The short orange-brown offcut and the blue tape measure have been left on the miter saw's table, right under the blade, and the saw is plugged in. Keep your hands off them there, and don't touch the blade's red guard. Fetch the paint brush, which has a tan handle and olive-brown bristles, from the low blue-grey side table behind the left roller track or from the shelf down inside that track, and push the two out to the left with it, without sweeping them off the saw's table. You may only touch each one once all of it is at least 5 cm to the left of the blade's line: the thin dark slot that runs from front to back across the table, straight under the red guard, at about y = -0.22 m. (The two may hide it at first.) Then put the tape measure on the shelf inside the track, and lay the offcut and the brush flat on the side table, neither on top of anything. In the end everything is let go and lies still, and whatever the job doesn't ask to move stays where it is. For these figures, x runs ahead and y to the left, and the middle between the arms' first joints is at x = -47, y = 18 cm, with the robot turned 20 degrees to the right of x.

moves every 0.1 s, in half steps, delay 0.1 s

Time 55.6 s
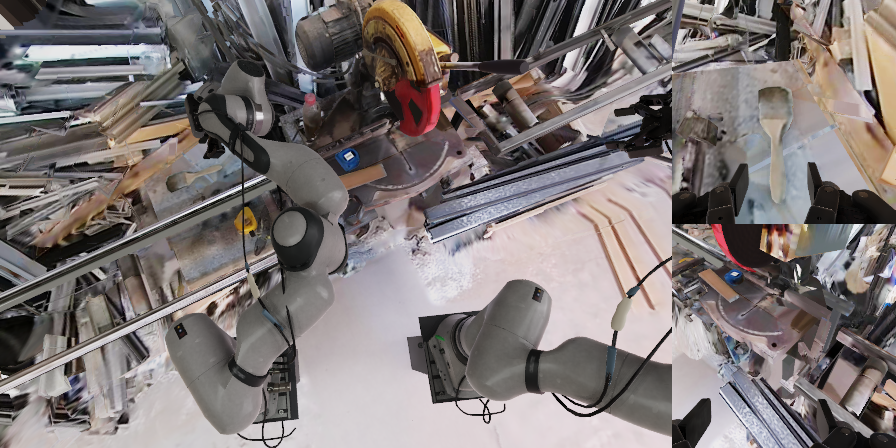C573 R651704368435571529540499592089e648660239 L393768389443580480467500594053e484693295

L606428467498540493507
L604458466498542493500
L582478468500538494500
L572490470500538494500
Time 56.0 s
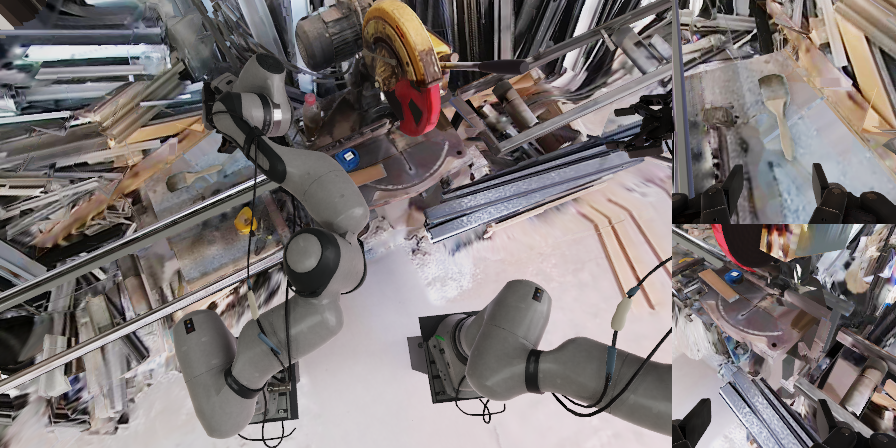C573 R651704368435571529540499592089e648660239 L410756387444583491485501599061e493684283

L570496474500540494500
L562498479502536494500
L570498480503536493507
L578498482504540491507
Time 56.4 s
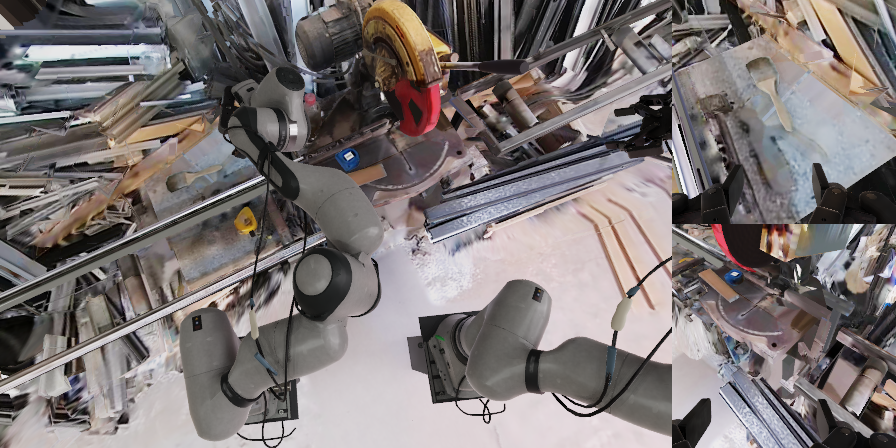C573 R651704368435571529540499592089e648660239 L422755385445584501504502600062e498679273

L571500483504536489505
L576500481503536488500
L580502482503538488500
L572502486503536488500
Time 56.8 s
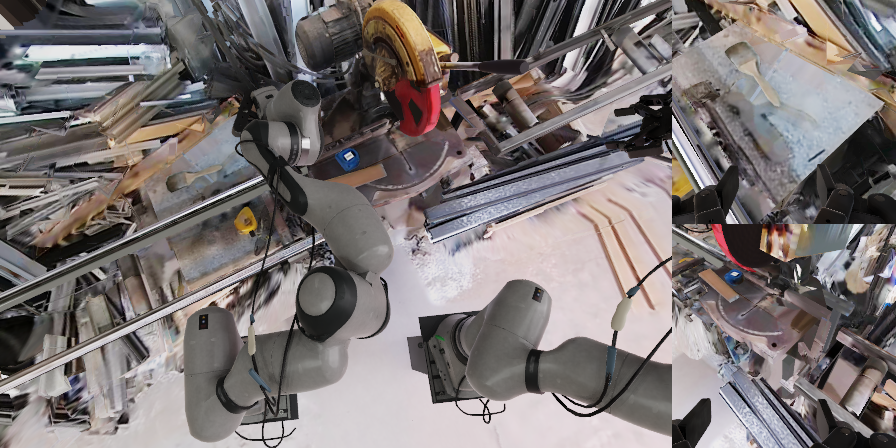C573 R651704368435571529540499592089e648660239 L434755384449585511523501597068e501675264

L578502483504538489507
L582502483503540486507
L573502484503536488506
L580502482503536488500
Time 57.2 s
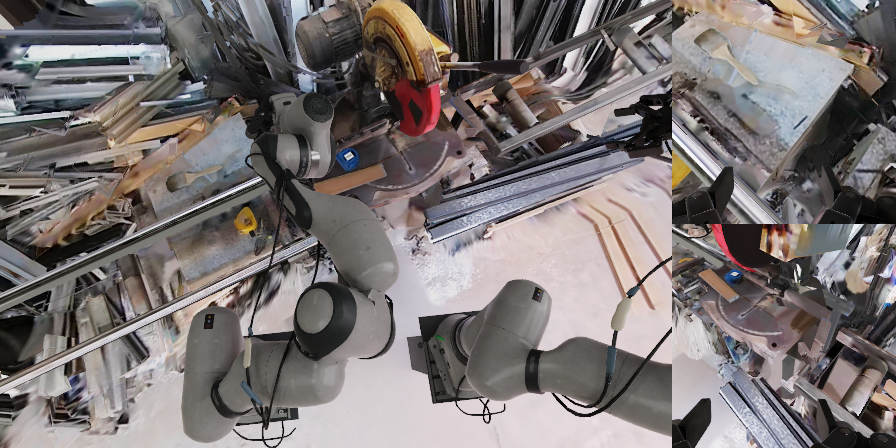C573 R651704368435571529540499592089e648660239 L446756383455587521541499591075e501670256

L584502484503538488500
L577504485503536488500
L581506485503538488507
L588508485503540486507
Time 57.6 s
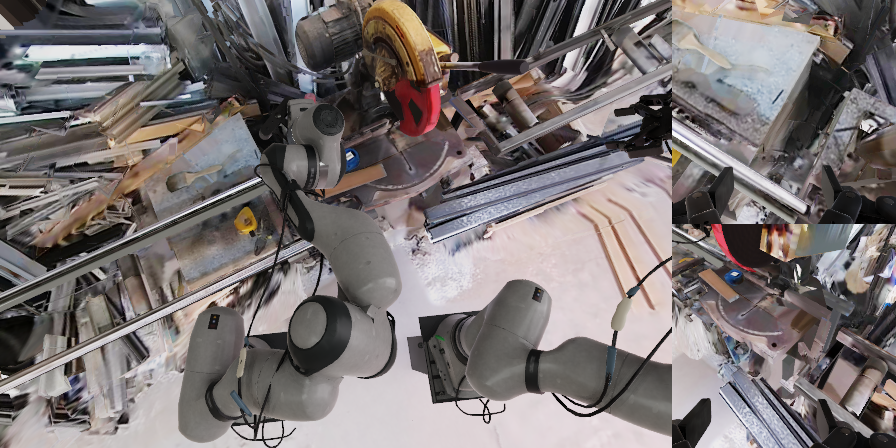C573 R651704368435571529540499592089e648660239 L458755382463588528557498582076e500666249

L579508486503536488505
L585510486503536488500
L589510486503538488500
L589510488503536488500
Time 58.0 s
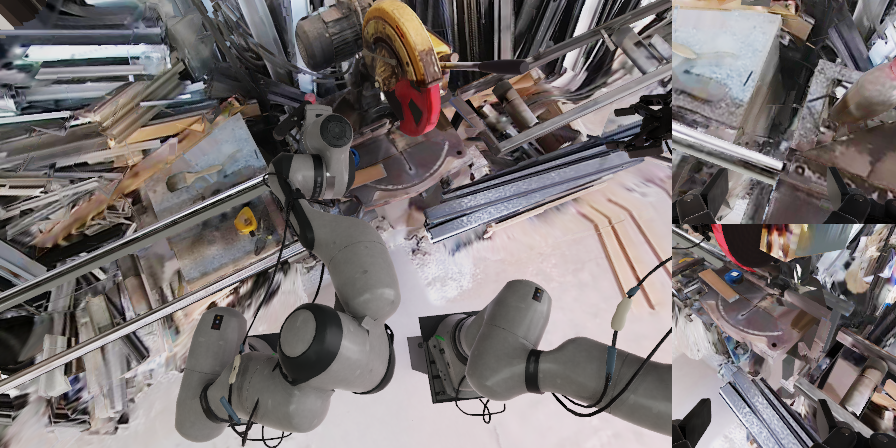C573 R651704368435571529540499592089e648660239 L471755381472589535571495570083e498661245

L592516491503534488506
L594518496503530488506
L592520500502526490505
L577516502501520492500
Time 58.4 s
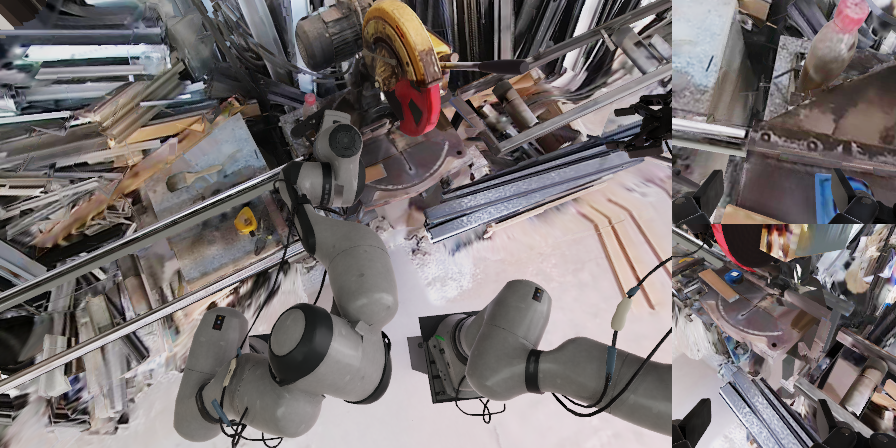C573 R651704368435571529540499592089e648660239 L484758380481590539581492558089e495658244

L568514512503514493500
L559514519502508494500
L551514522502504494500
L542514525
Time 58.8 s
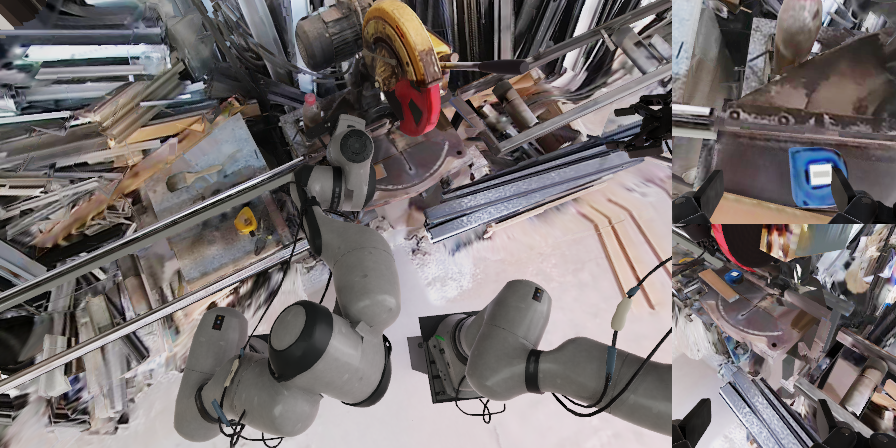C573 R651704368435571529540499592089e648660239 L494760379486591540585490552089e495658244

L534514524
L528514522
L524512520
L522512520
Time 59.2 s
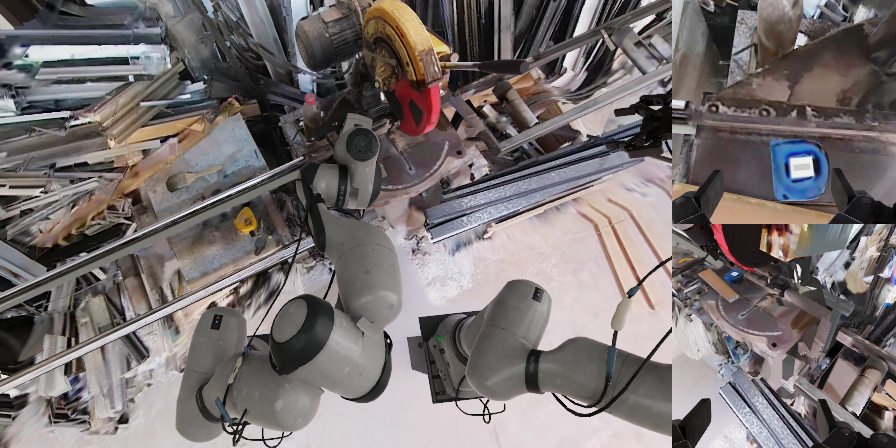C573 R651704368435571529540499592089e648660239 L498761381488591540586489550089e496659246

L522514520
L522514520
L517514517
L510512517
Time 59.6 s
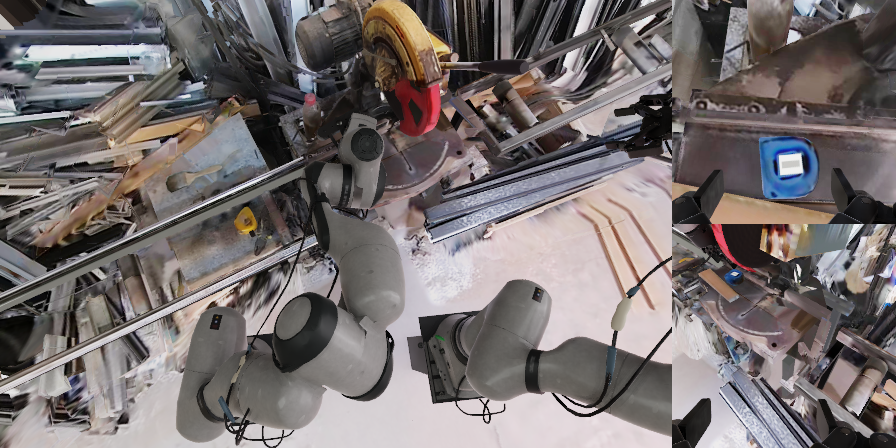C573 R651704368435571529540499592089e648660239 L501762381489591540586489550089e496660246

L505510515
L503508514
L504506512
L506506513
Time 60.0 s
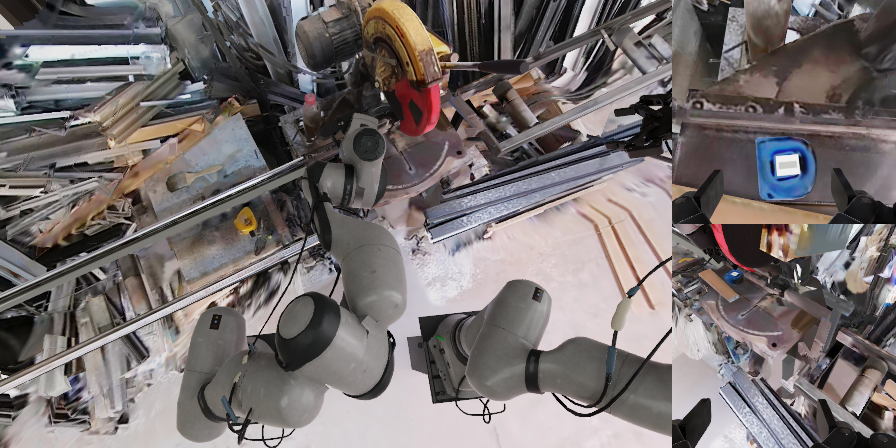C573 R651704368435571529540499592089e648660239 L502763382488591540586489550089e497661247

L504506510
L503506508
L500502504
hold
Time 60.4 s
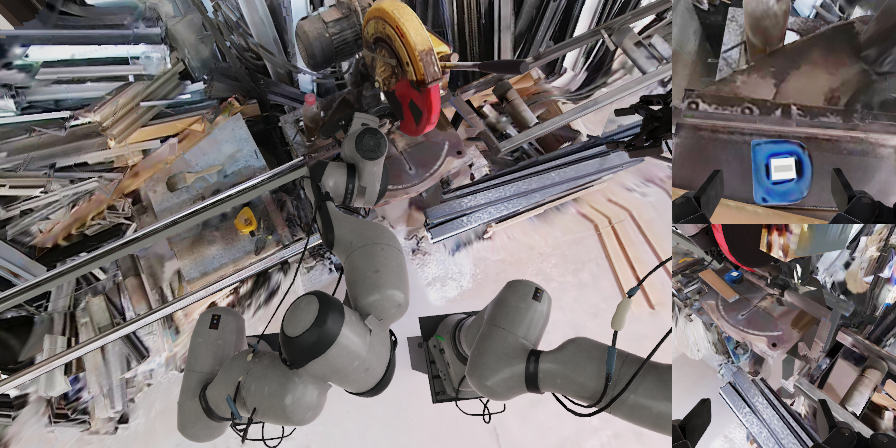C573 R651704368435571529540499592089e648660239 L502764383488591541585488552089e498663247

hold
hold
hold
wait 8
L501500496
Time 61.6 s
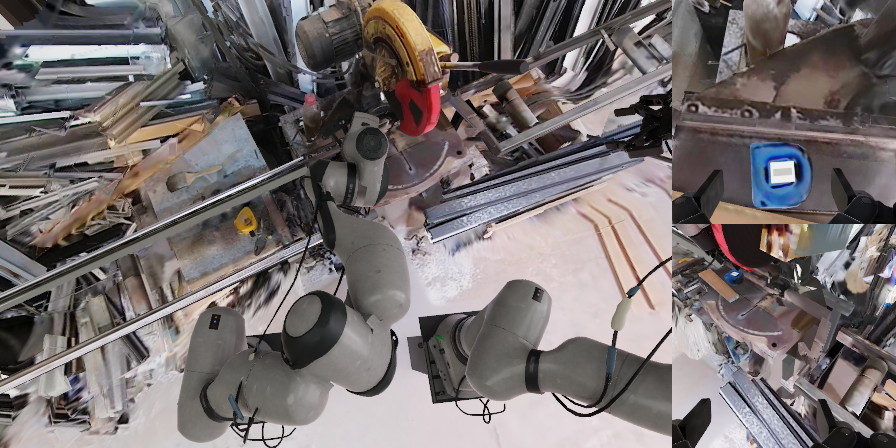C573 R651704368435571529540499592089e648660239 L502764384487590541585488552089e499663247

L501500496
L501500496
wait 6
L502518505
L506532513
L505534515
L503538520501502503500
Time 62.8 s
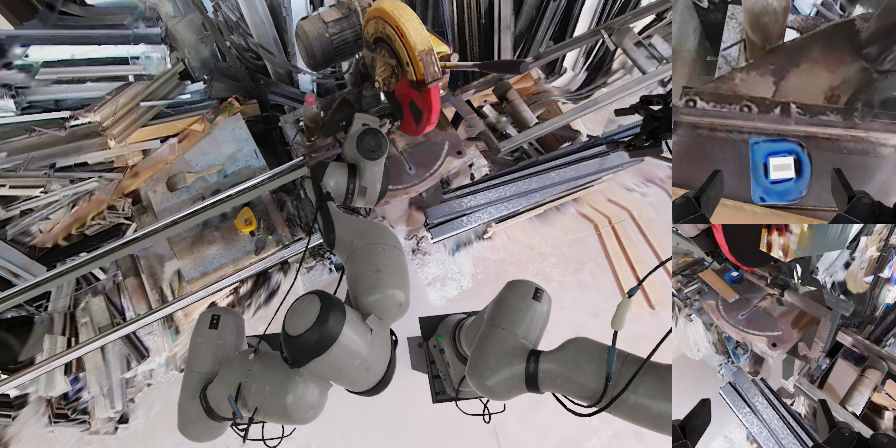C573 R651704368435571529540499592089e648660239 L503765383488591540585489552089e499663248

L501536524
L502534527504502506500
L500528528504502506500
L500526528506500507500
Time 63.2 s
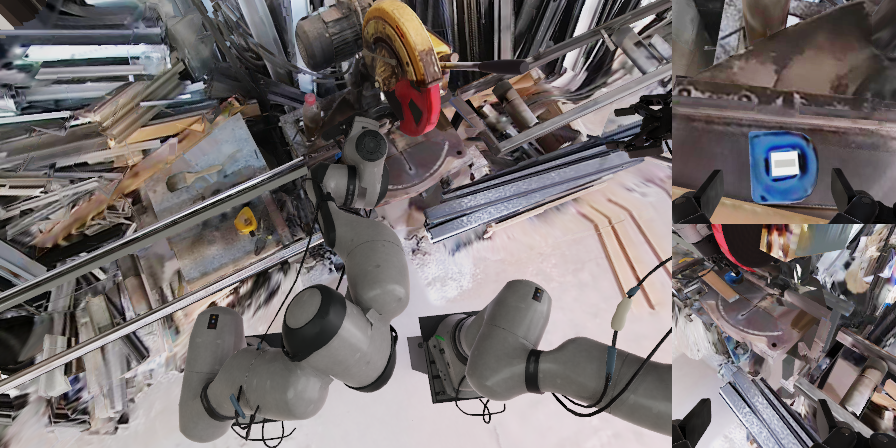C573 R651704368435571529540499592089e648660239 L503770382488592538585490552089e499664250

L498526527506500507500
L499526525504500506500
L499528525503500508500
L499530525503500508500
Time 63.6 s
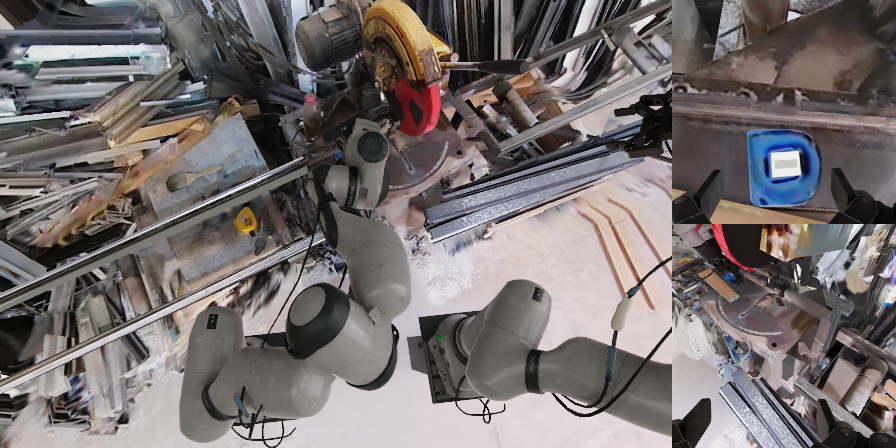C573 R651704368435571529540499592089e648660239 L503772382487592537585491552089e500666250

L499524525504500506500
L497520525504500506500
L499514523505498504500
L499512523505498504500
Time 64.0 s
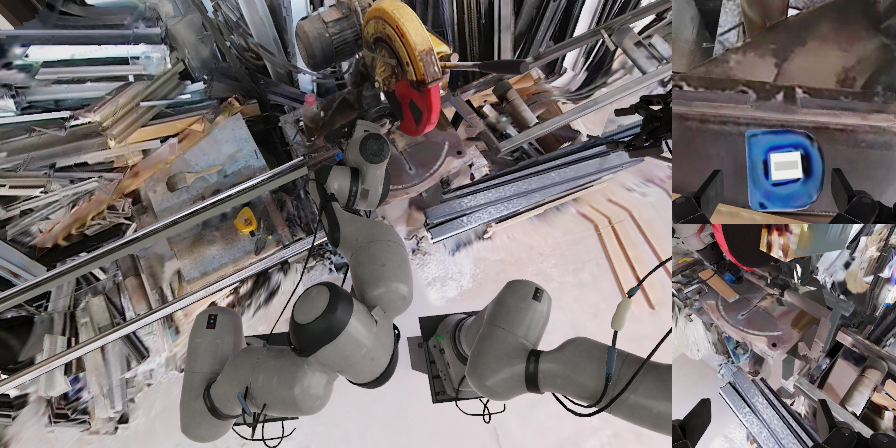C573 R651704368435571529540499592089e648660239 L503774382486592537586493551089e501667251

L499510523
L499510523
L498510521
L499510514
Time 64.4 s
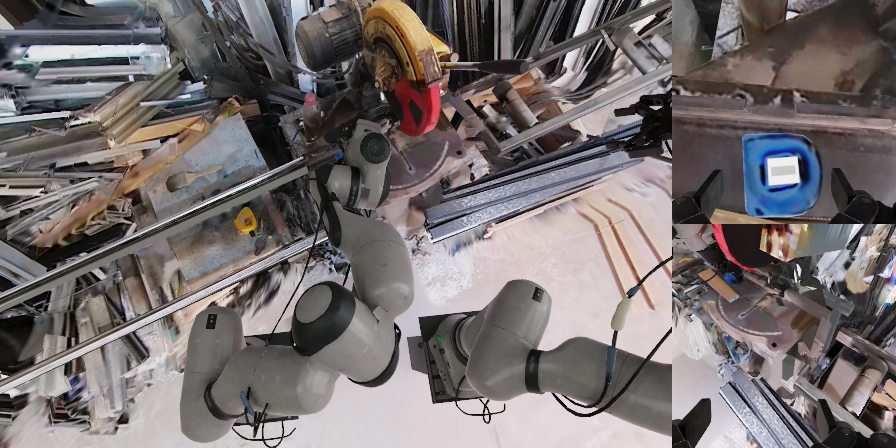C573 R651704368435571529540499592089e648660239 L503774384485591538586493551089e501669251

L501506509
hold
hold
L501494498
